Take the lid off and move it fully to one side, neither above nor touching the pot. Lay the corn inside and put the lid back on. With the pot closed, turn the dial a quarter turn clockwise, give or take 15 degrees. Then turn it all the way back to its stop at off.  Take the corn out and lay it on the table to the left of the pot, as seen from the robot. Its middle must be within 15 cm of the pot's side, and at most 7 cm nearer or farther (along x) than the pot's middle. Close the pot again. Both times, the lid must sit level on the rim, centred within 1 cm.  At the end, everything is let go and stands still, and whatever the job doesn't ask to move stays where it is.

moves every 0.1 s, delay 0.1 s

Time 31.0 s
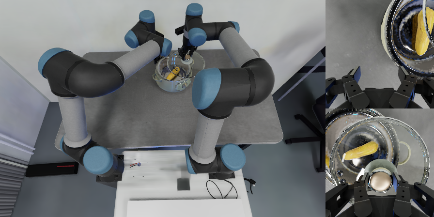C562 R534696440500600501585500553043 L478707445500600500578500437070

R475505500 L477497505
R475505500 L479497504
R474505500 L482498504
R475504500 L484498503
R480504500 L487498502
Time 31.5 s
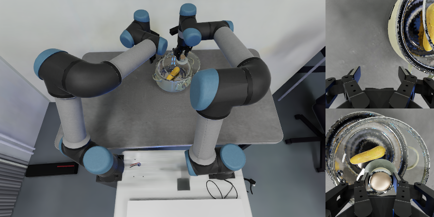C562 R527696440500600501585500553043 L471707446500600500578500437070

R482504500 L489498502
R483505500 L491498502
R484505500 L492498502
R484506500 L493498502
R485506500 L493497502
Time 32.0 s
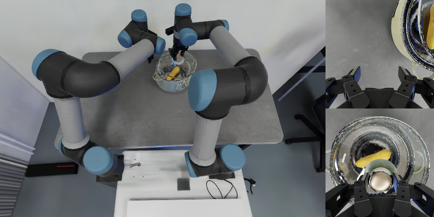C562 R521696440500600501585500553043 L469707447500600500578500437070

R486507500 L494497501
R487507500 L494497501
R490509500 L495498501
R492510500 L495498501
R494511500 L496498501
